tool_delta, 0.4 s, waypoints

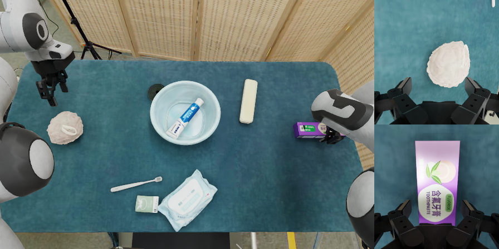R 531 829 300, 0 100 0, 0 0 -100, 80. L -444 730 382, 0 87 -48, -1 -48 -87, 85. Camera 856, 1 93 36, 100 -1 0

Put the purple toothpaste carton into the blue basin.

R500501499499500500447 L500500500
